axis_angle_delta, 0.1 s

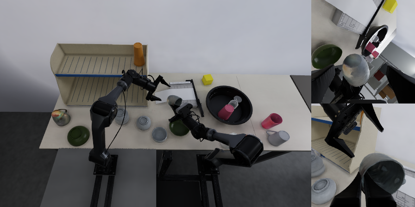R 289 -91 209, 79 56 -26, 59 -81 5, 3. L 370 -35 238, -3 -83 -56, 52 -49 70, 95. Camera -181 33 1017, 52 -2 -86, -1 -100 2

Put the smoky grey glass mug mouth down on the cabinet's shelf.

right rotation: 0.56 -0.82 -0.11 0.1; gripper: 0.0
left position: -1.2 -0.8 -1.3; rotation: -0.29 0.94 -0.16 6.2; gripper: 9.5
